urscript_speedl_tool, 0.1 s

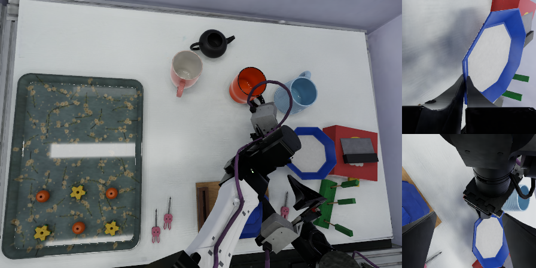R 290 530 -41, -39 52 76, 40 -65 65, 81. L 367 626 60, 72 58 38, 61 -79 5, 3. Camera 708, 21 97 15, 98 -21 0

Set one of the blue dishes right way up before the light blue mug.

speedl(in_tool([-0.002, -0.047, 0.003, 0.32, -0.23, 0.18]), a=5) # right
rq_move(2) # right
speedl(in_tool([-0.002, -0.043, 0.033, 0.00, 0.00, 0.00]), a=5) # left
rq_move(255) # left
